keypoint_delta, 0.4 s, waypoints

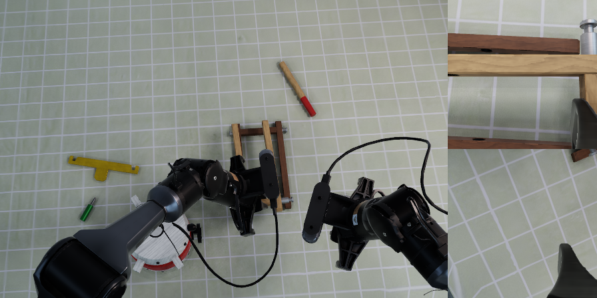R 192 917 229, -14 98 17, 31 -12 94, 20. L 69 1019 300, 49 87 7, 12 1 -99, 12. Camera 1074, 0 93 37, 100 0 0

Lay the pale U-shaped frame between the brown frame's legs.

R520498501492497497492501488 L509511495499501504503501481
